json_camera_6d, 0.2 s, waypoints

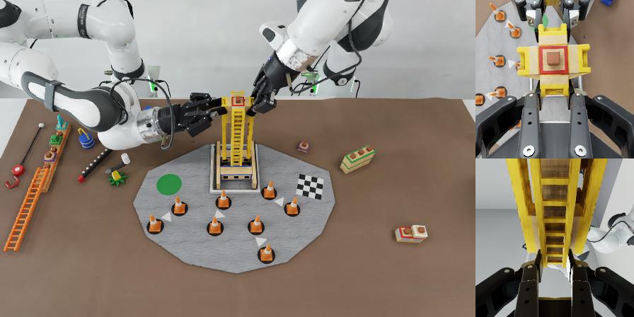R -39 -131 844, 94 -21 -28, -1 -81 59, 31. L 35 -129 849, -47 52 71, 1 -80 59, 32. Camera 890, 3 -59 -81
{"right": {"position": [-0.039, -0.131, 0.844], "rotation": [0.352, 0.550, 0.757, -0.005, -0.808, 0.589], "gripper": 0.031}, "left": {"position": [0.035, -0.129, 0.849], "rotation": [-0.884, -0.284, -0.371, 0.010, -0.805, 0.593], "gripper": 0.032}}

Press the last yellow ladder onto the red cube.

{"right": {"position": [-0.040, -0.127, 0.850], "rotation": [0.340, 0.555, 0.759, -0.005, -0.806, 0.592], "gripper": 0.000}, "left": {"position": [0.032, -0.125, 0.858], "rotation": [-0.881, -0.297, -0.369, 0.018, -0.800, 0.600], "gripper": 0.000}}
